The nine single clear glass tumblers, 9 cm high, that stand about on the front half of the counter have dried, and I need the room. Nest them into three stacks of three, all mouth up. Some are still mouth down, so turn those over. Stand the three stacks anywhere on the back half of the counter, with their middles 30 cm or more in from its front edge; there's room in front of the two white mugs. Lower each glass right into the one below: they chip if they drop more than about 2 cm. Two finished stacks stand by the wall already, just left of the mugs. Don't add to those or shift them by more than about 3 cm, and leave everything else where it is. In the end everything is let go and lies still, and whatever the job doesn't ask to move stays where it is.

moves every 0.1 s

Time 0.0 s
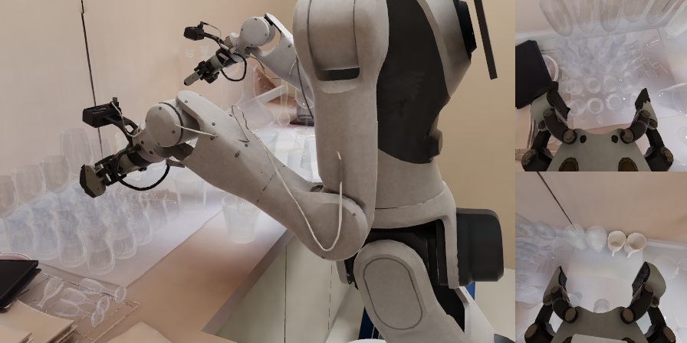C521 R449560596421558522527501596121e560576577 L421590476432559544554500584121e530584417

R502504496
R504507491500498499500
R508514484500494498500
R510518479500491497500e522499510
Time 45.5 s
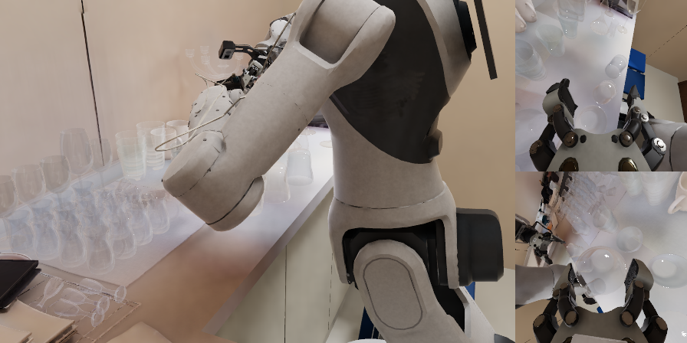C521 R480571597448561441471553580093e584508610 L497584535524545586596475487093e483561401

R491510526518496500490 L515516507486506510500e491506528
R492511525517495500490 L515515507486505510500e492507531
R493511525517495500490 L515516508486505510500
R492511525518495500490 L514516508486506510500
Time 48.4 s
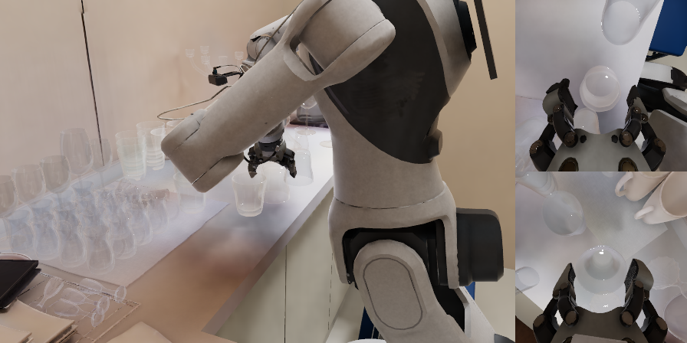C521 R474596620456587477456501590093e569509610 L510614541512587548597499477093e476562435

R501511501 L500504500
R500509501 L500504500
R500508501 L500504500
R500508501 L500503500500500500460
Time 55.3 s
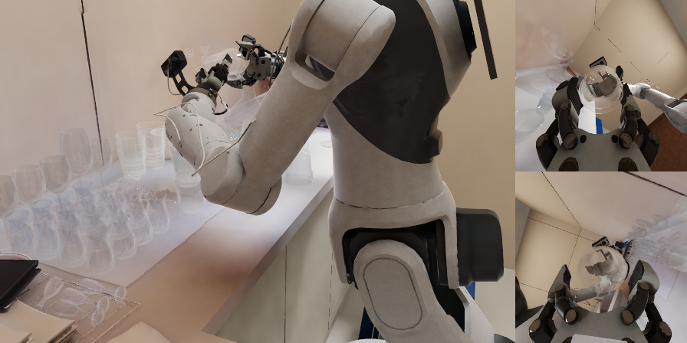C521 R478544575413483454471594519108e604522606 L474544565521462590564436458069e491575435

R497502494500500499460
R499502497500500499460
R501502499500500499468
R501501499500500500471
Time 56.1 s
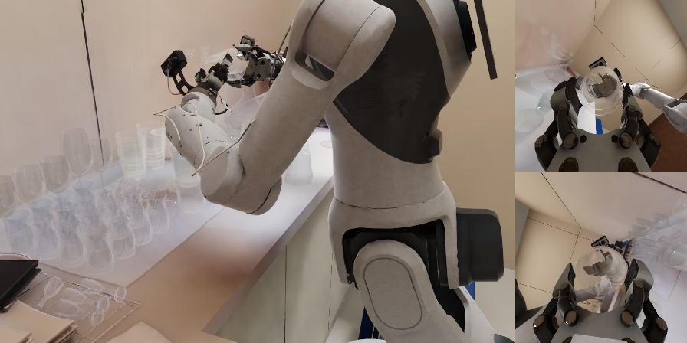C521 R478545574413484453472594518093e603522607 L474544565521462590564436457082e491575435

L500500500500500500519
R499498501
R499498501
R499498502
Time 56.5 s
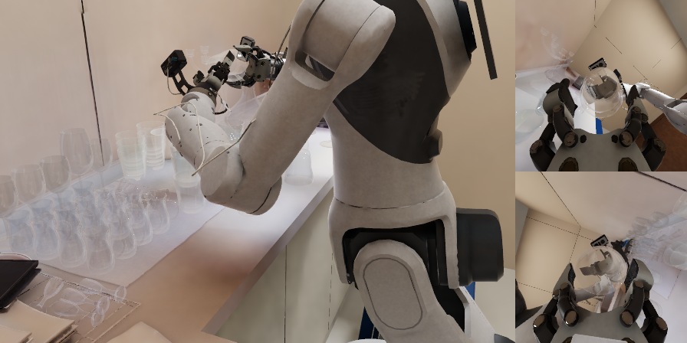C521 R478545574413484453472594518093e603522607 L474544565521461590564436457093e491575435

R499499502
R502499505 L497501495
R505500508 L494501491
R508500515502500499490 L490501485
R510501520504500499490 L489502481499501501500
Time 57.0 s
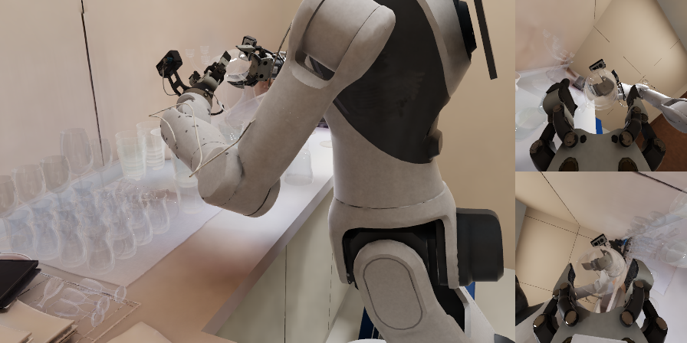C521 R480545577414485451473594520093e606523606 L471543561521461590564436457093e490574432

R507503523509499499490 L495507484497501503500
R503507522513497497490 L501511489495501505500
R500507520515496497490 L512518495491502508500
R500507519515495497490 L519523499488503510500
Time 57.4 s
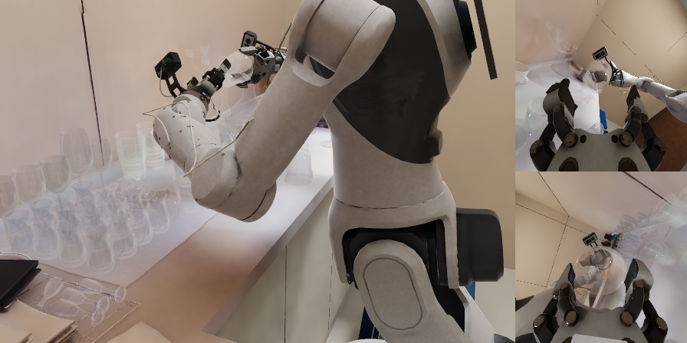C521 R482548585416498445475590535093e607523605 L473549557526472592568438462093e488573426

R499508517516495497490 L523523501488503511500
R497508518516495497490 L522522502488503511500
R497509517515495497490 L523521502488504511500
R497509517515495497490 L523521503488504512500
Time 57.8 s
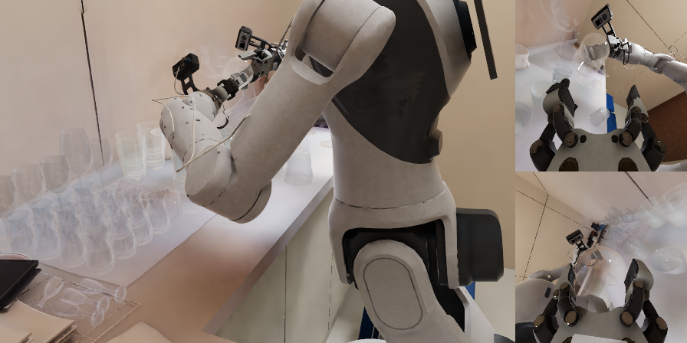C521 R481552591421516440476582553093e603521607 L482558559533493594577443469093e487571424

R497509516515495497490 L523521504488503512500e499499501
R496509516516495497490 L524521504488503511500e499500503
R496510515516495496490 L524519504489504510500
R496509515515495497490 L524520504489504511500
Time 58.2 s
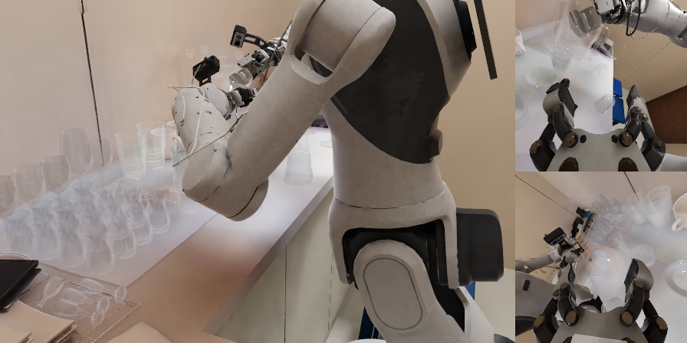C521 R480557597427533440475569568093e598518609 L491567560536515592584452475093e485570425

R496509516515495497490 L523520505488504512500
R496510516515495496490 L525520505488504511500
R496509515515495497490 L524519505489504511500
R495509515516495497490 L524519505488504511500
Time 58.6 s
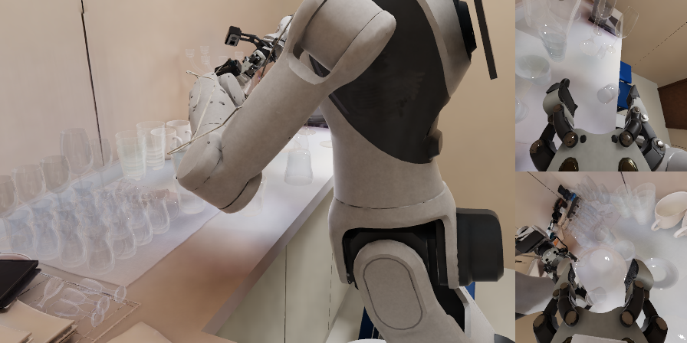C521 R479562603434550444473554580093e592514610 L500576563535537586590462479093e483569430

R496510515515495496490e484486502 L523519505488503511500
R495509515515495497490 L524518505489504512500
R495510516516495497490 L525520505488504512500
R495509516515495497490 L524519506488504511500e502497527
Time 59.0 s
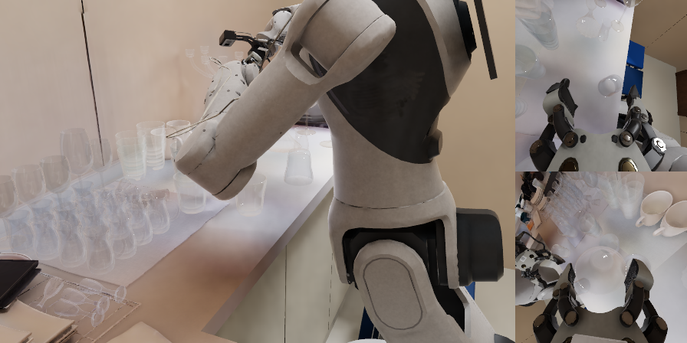C521 R478566609441565452468536588093e586509610 L509584565531557577595474481093e481566439

R496510515515495496490 L524520506488504511500e504497529
R496511515515495496490 L523520506488503511500
R495511515515495496490 L523520505488504511500
R495511515514495497490 L521518505489504510500
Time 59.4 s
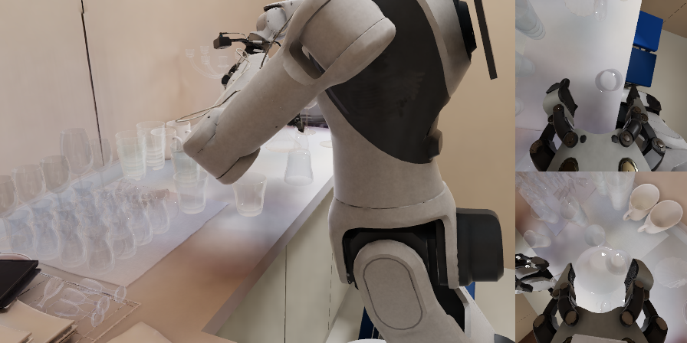C521 R476570615448577463463518591093e581506610 L519592567524573564597486480093e483564451

R497507508509497498490 L513512503493502507500
R498506507507498498490 L511510503494501506500
R498507508508498498490 L510512502493501506500
R498506508508498498490 L512511502494502506500
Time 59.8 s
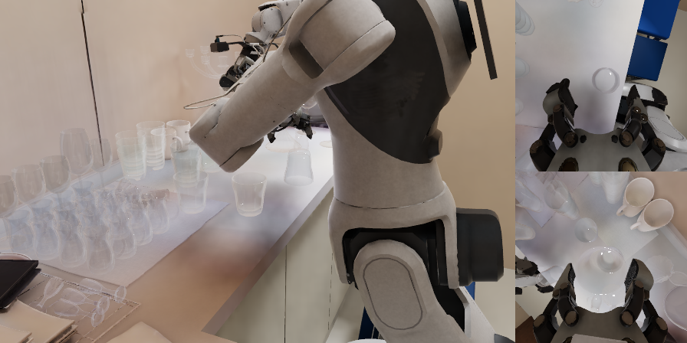C521 R475573618452583470459509591093e578505610 L524597569518580557597493479093e484561459

R499506507506498498490 L508509502495502505500
R499503504503499499490 L505506501496501503500
R499503504503500499490 L503505500497500502500
R499504505504499499490 L504506500497500503500
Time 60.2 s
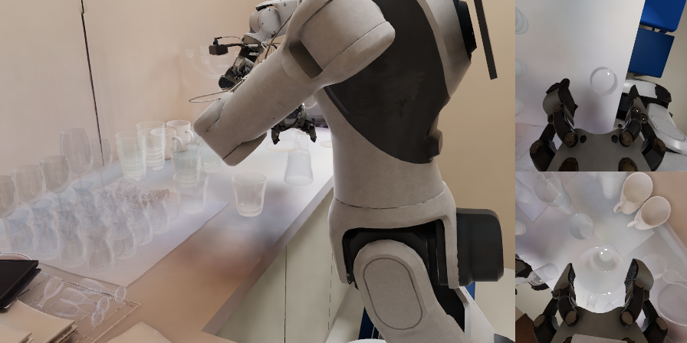C521 R475574619454585474457504590093e576504610 L526599569516583553597496478093e486560463

R499504504504499499490 L504506500496501503500e497489511
R499503504504499499490 L505505501496501503500e496487511
R499503504504499499490 L503505502497501504500
R499503503 L504505501498501503500
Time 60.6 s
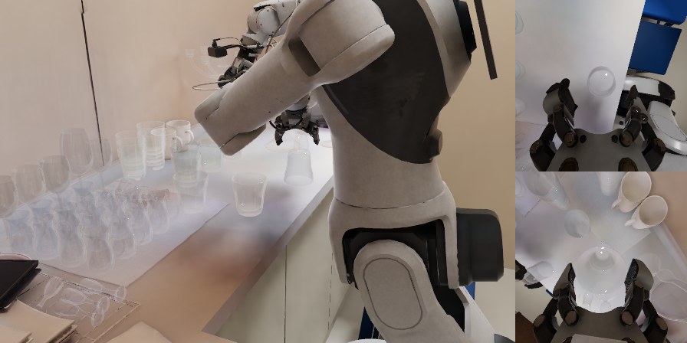C521 R474575620455587478456500590093e575504609 L528601570513586549597499476093e486556467

R500502502 L501504499
R500502502 L499502499
R500501502 L499501499
R500501502
R501501502 L499501499
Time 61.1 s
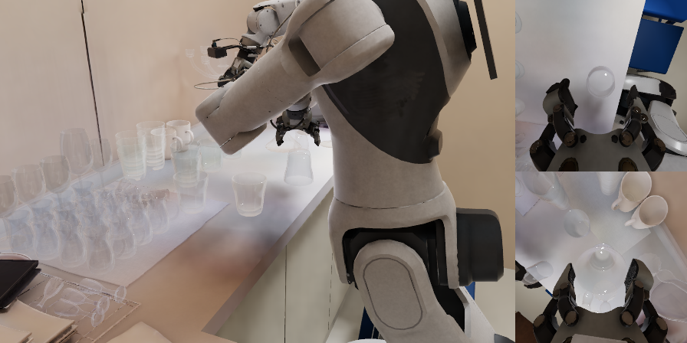C521 R474575620455587478455500590093e575504609 L529601570512586549597500476093e486556468

R500501502
hold
hold
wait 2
R499510499 L500510500
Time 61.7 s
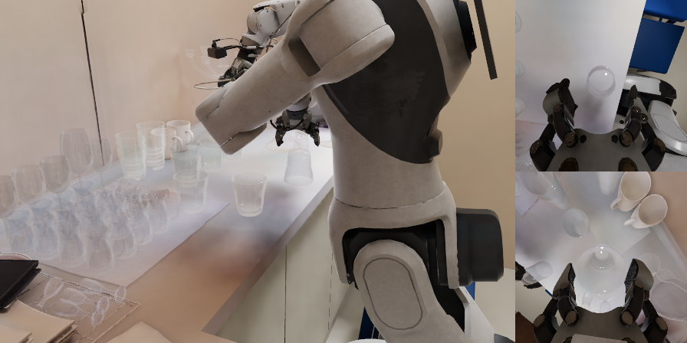C521 R474576621455587478456500590093e575504609 L528602570512587549597500477093e486556468

R498520498 L501521501
R500528498 L502527500
R501528499 L501526500
R502520500 L501519500
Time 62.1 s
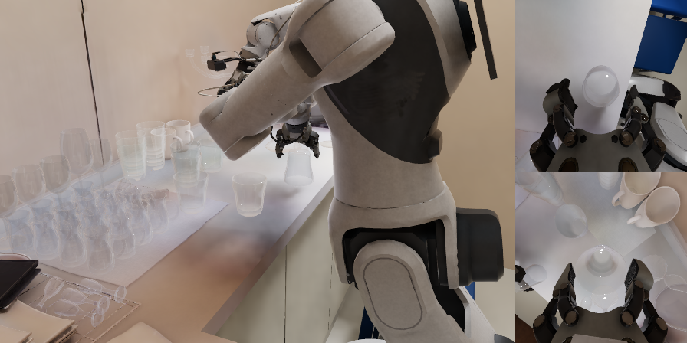C521 R474586620455587478456500590093e572507610 L529611570512587548597500477093e488559467

R501516500 L501512499
R500514500 L501507500
R501514499 L500506500
R501511500 L500505500
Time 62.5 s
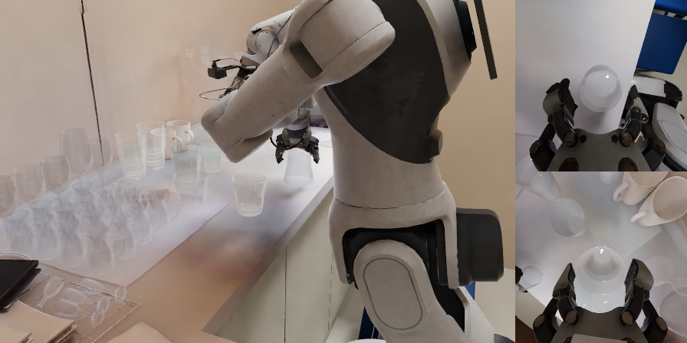C521 R474591620455587478456500590093e571508610 L529614570512587548597500477093e489560466

R500508500 L501504500
R500507500 L501503501
R500507500 L501502501500500499460
R501507500 L501501501500500499460
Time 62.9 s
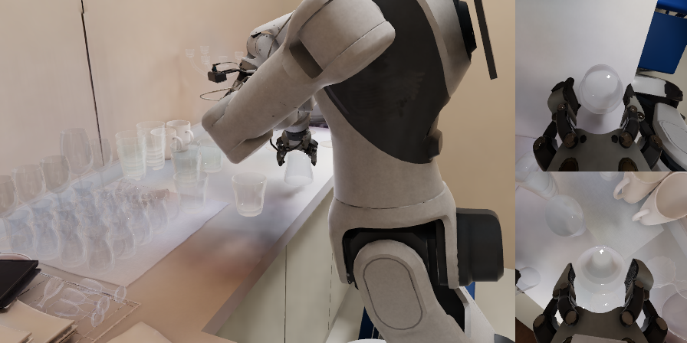C521 R473594620455587478456500590093e570509610 L528616570511587548597500477075e489560466

R501507500 L501500501501500499468
R501505500 L501500501501500499480
R501503499 L501500500500500500480
R502503499 L501500500500500500480
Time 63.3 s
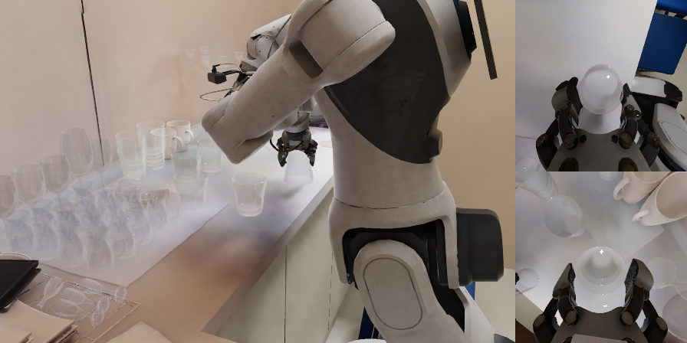C521 R473594620455586478456499590093e570510610 L528616570512587548597500477070e489560466

R502503499
R502503500
R502503500
R502503499
R502502499
R502502500500500499516 L501492500
R502502500500500499516 L501484500
R502499500500500500513 L497473502505499496490
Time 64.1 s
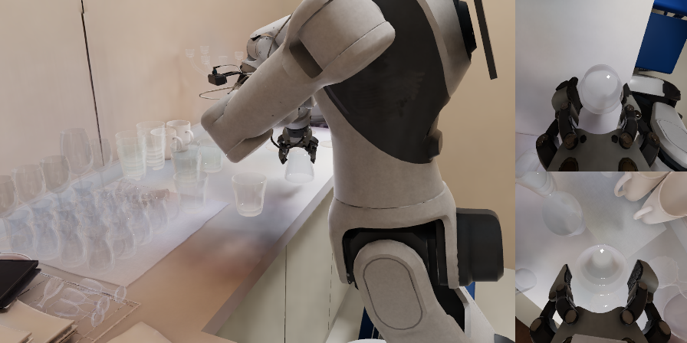C521 R474595620456587478456500590106e570509610 L529612570513586549597499477070e488560465

R499494500 L493467502510498492490
R499483500 L488468501512497490490
R499474500 L487470500512498489490
R497468497492503503500 L485471500512497489490
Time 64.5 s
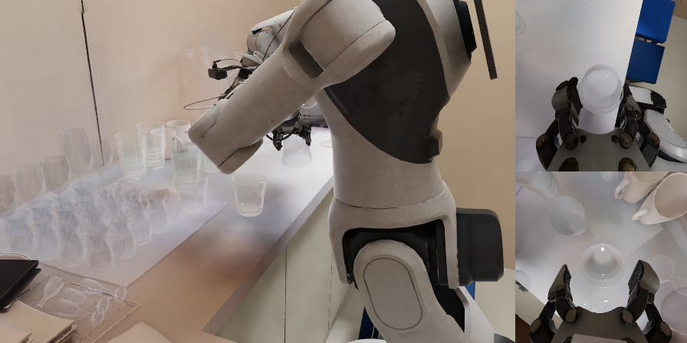C521 R474589619455586476456502590108e572508610 L525600570523575562597488479070e484562456

R498467495484506505500 L483472500512497489490
R500470497483507505500 L482473499512497489490
R501473495483507505500 L480473499512496489490
R502475491483507505500 L480474499512497489490e504511476
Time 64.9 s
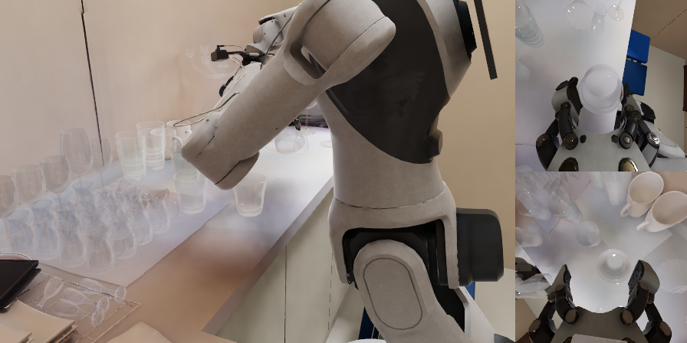C521 R474578616447575460464523590108e576508610 L518589569531559575595476480070e482566445

R503476490483507505500 L480474499512497489490e506511479
R503476488482506505500 L479475499512496489490
R503477486482506505500 L479475499512497489490
R503478485483506505500 L478475499512497489490
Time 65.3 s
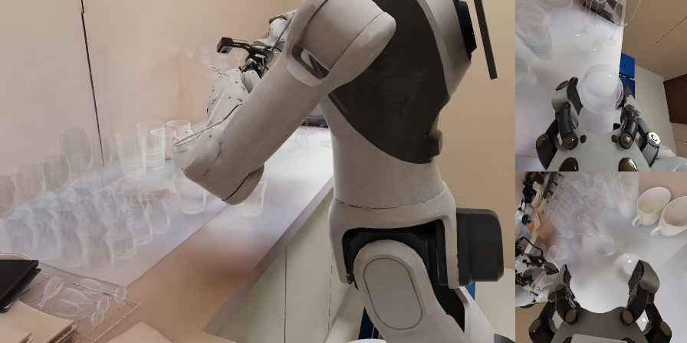C521 R476570611439559448470544585108e582510610 L510579569536540584591464478070e484569437

R504479485483506505500 L476476499512496489490
R504479484482507505500 L476477498511496489490
R504480484482507505500 L477477498511497489490
R505480483482506505500 L477476499512497489490
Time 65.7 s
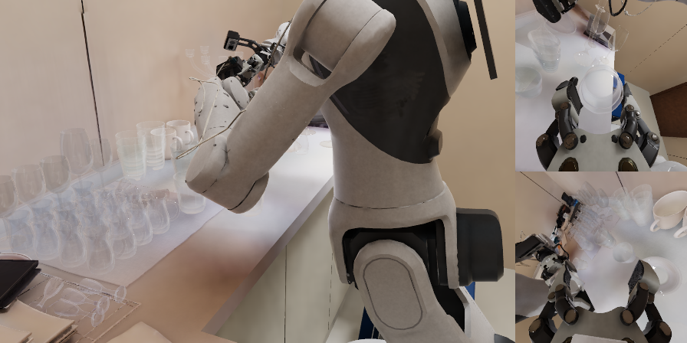C521 R477563604431541441475563573108e590514610 L501569568537519591585454475070e486571432

R504480483482506505500 L476477499512496489490
R504480482482507506500 L475478498512496489490
R505481482482507505500 L475477498512497489490
R506482482482506505500 L475477498511497489490e510507502
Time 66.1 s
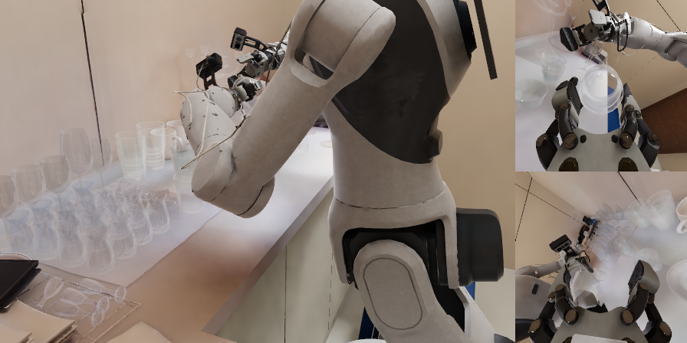C521 R479555597423520440476578557108e598518608 L492560567535498594578445470070e489573431

R505483482482506505500 L476477498511496489490e511507504
R505485481481507504500 L476477498512496489490
R506485482482506504500 L477478498512497490490
R505491488489504503500 L485485499507498494490
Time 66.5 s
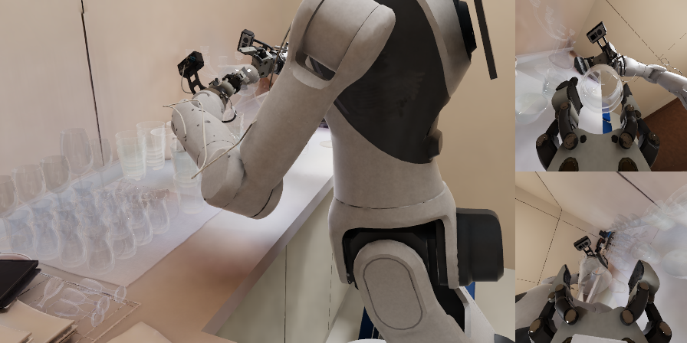C521 R481550590417501444475589539108e604522606 L483552566529480593571439464070e492575433

R503492491491503503500 L487488499506498495490
R503491491490503503500 L487486499507498494490
R503492490491503502500 L487487499506498494490
R502493492493503502500 L490489499506499496490
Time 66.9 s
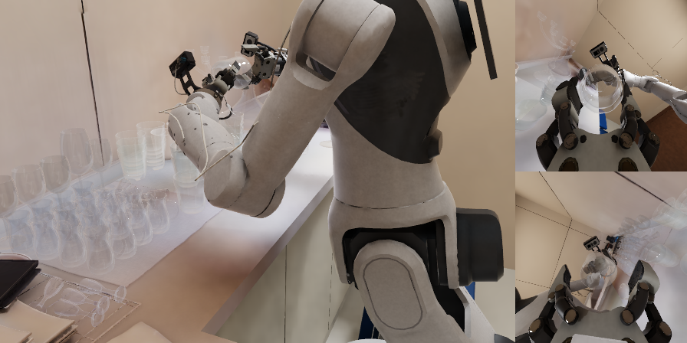C521 R482547586415492448474592529108e607523605 L478548566525470592567437461070e493576434

R501495496495502501500 L494492499504499498490
R502496497496502501500 L494493500503499498490
R502495496495502502500 L494491499503499497490
R502495495495502502500 L493491499504499497490
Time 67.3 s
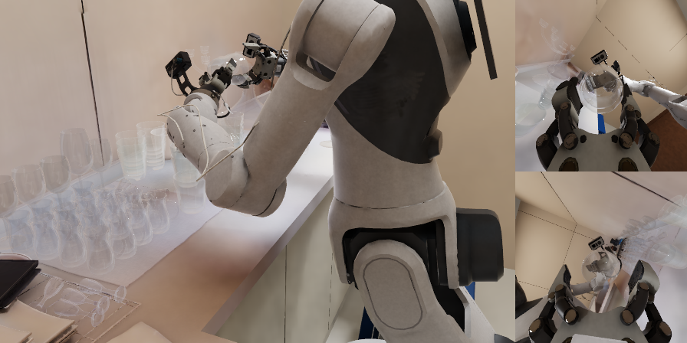C521 R482546584414487451473593524108e609524604 L476547565523466591566436460070e493576435

R501495496495502501500 L493491499504499497490
R501495496495502501500 L493492500504500497490
R501496497496501501500 L495493499503500498490
R501498499 L497494500
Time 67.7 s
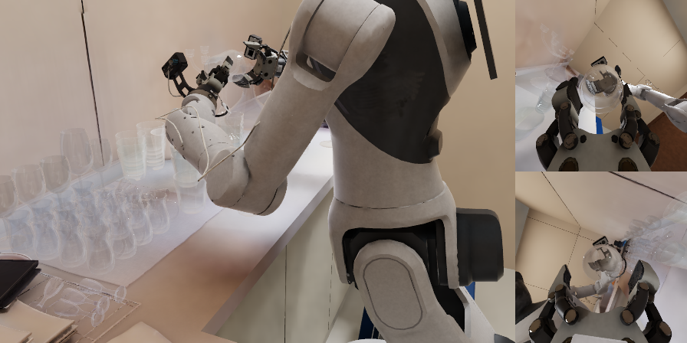C521 R483545582413484453472594519108e610525604 L474545565522463590563435458070e494576436

R500498501 L498495500
L499495500
R500498501 L499495499
R500498501 L499495499
